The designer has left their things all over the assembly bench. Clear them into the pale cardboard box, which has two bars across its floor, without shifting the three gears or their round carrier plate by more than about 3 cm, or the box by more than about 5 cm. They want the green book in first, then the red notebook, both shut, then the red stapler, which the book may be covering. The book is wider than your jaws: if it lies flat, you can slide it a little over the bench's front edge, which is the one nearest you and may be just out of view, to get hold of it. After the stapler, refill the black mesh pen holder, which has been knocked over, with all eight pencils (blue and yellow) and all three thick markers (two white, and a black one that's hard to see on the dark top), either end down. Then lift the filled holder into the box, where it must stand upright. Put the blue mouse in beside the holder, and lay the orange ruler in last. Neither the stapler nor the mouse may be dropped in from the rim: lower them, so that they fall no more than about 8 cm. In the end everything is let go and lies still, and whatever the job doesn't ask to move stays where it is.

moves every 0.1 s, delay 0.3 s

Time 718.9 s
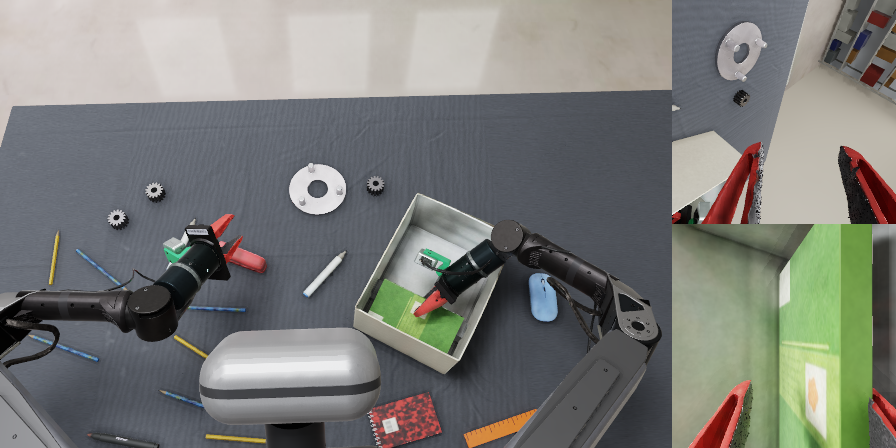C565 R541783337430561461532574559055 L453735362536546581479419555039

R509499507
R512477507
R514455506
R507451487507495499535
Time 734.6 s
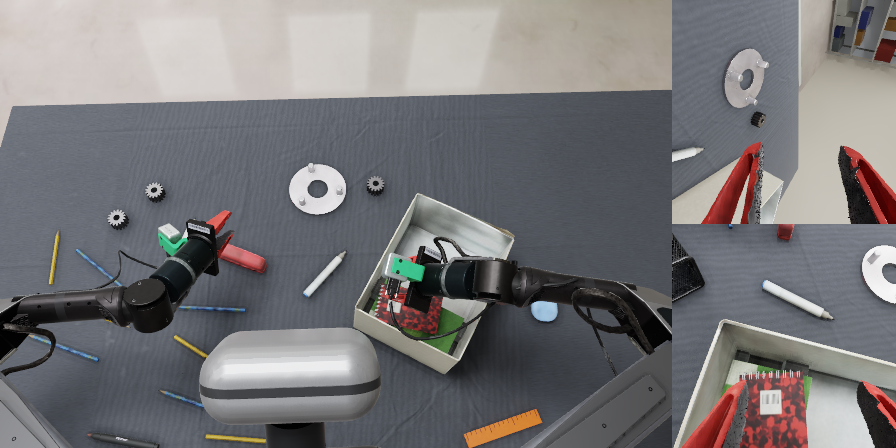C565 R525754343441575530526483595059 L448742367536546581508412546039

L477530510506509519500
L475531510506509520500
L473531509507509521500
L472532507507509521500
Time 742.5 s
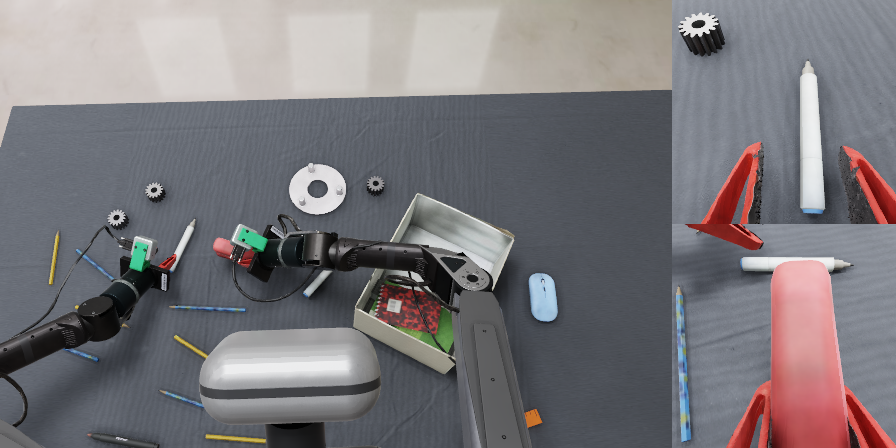C565 R451783367429565525531498595030 L404791372526557578595500469039

R553462487504496497490
R553461487504496497490
R553461486504497497490
R553461486505497496490
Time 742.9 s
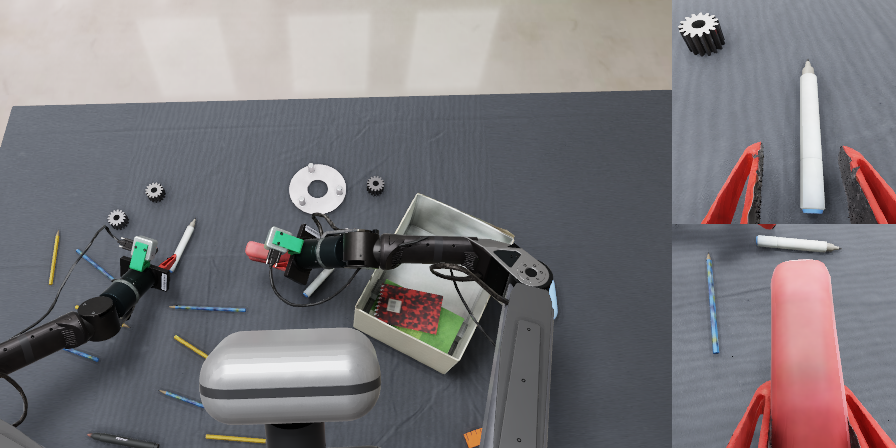C565 R471770360430568523525493597030 L404791372526557578595500469039

R535475494504498498490
R517489501
R503497502
R500498501
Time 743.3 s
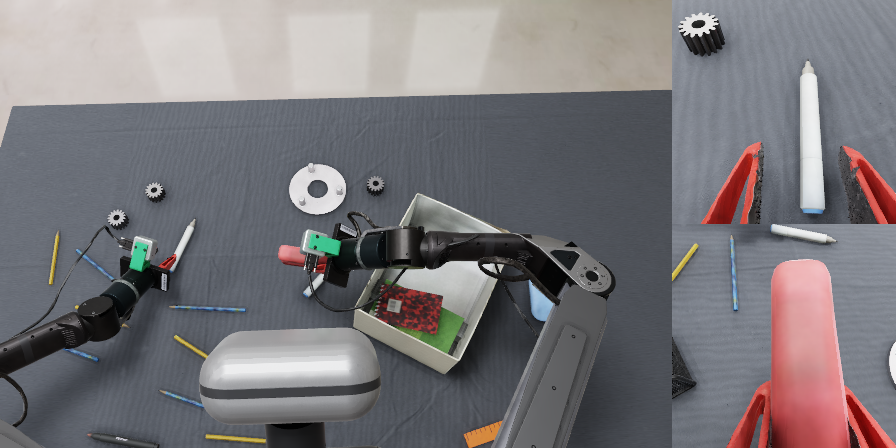C565 R489757354432570522518487597030 L404791372526557578595500469039

R500497501
R501497501
R501498501
R501498501
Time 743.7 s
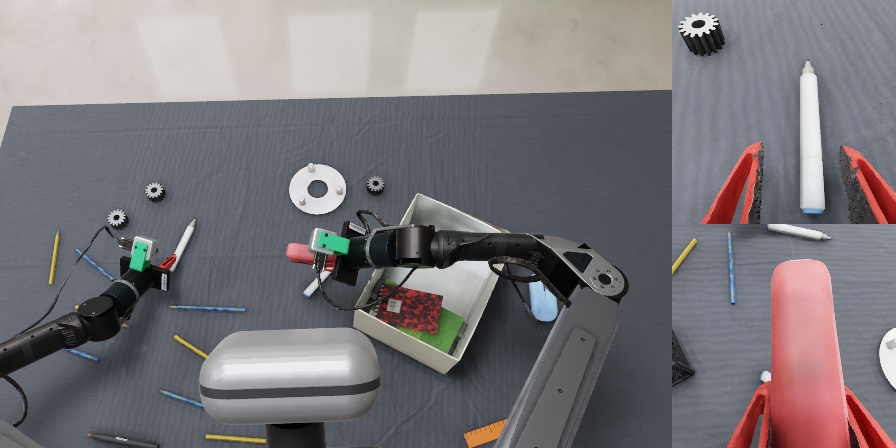C565 R491755355432570523518486597030 L404791372526557578595500469039

hold
hold
hold
hold
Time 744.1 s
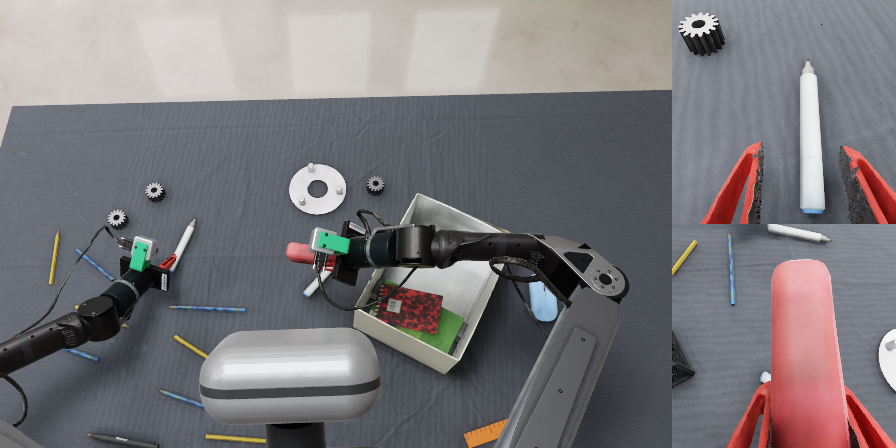C565 R491755355432569523518486597030 L404791372526557578595500469039

R505501499
R520504495500499499490
R540508490500497498490
R558512486500497497490
R569512481500498498490
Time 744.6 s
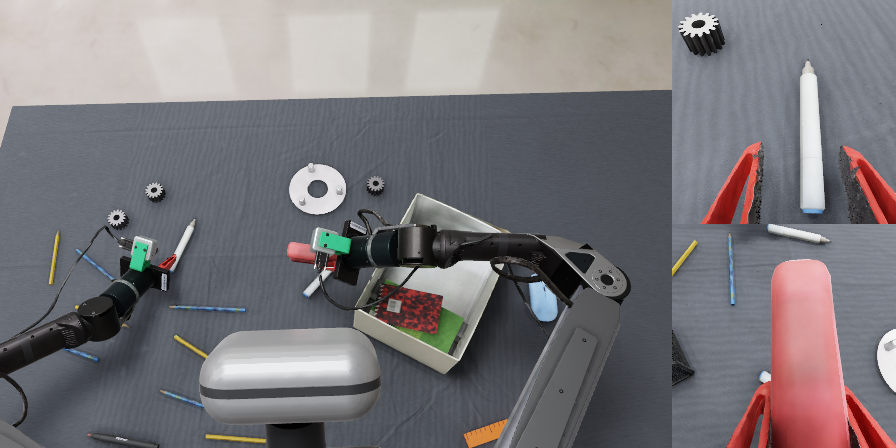C565 R492755355431569522517485597030 L404791372526557578595500469039

R571509476501498499490
R567506473501499500490
R557504474501500500490
R544502477501501500490
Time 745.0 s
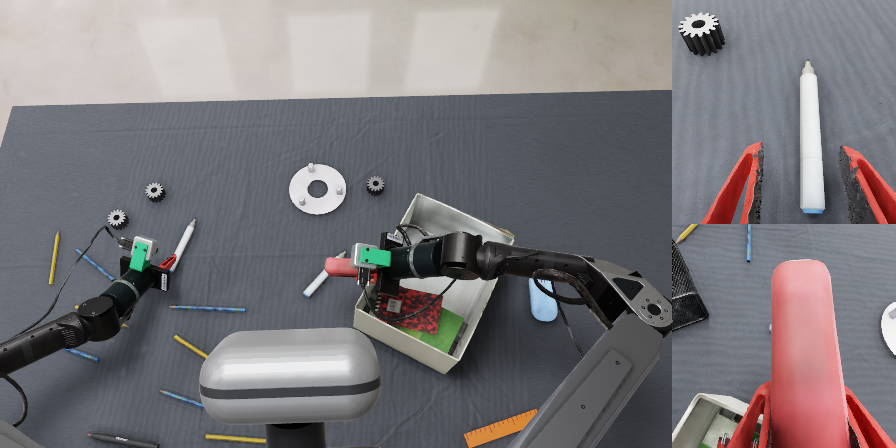C565 R512758348431570518508483598030 L404791372526557578595500469039

R528501485
R513502493
R503502497
R499502497
